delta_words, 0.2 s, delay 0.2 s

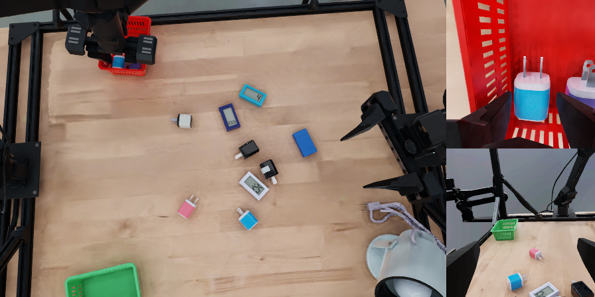R 220 502 88, -94 -2 -33, -33 8 94, 80. L -252 690 363, -15 99 -1, 99 14 -7, 35. Camera 722, 0 98 21, 100 0 0

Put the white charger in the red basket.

R right 0 L up 5 near 1 tipaway 0 open 8
